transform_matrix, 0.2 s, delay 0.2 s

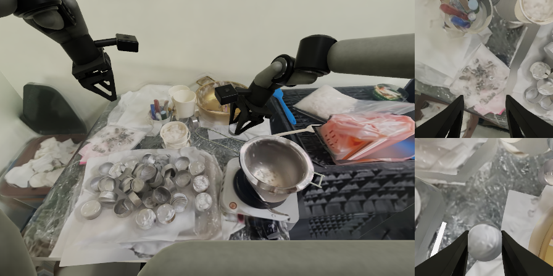R 474 -17 74, -9 42 -90, 93 35 7, 33. L 495 295 172, 9 -18 -98, -92 -39 -1, 43. Base. Camera 64 61 450, 70 0 -72, 0 -100 0
right matrix: -0.348 0.933 -0.092 0.474 0.837 0.354 0.418 -0.017 0.423 0.069 -0.904 0.074; gripper: 0.033
left matrix: 0.377 -0.922 0.088 0.495 -0.904 -0.387 -0.184 0.295 0.204 -0.010 -0.979 0.172; gripper: 0.043
base: 0.000 0.000 0.000

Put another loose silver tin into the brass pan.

right matrix: -0.326 0.940 -0.099 0.474 0.839 0.336 0.428 -0.016 0.436 0.056 -0.898 0.077; gripper: 0.031
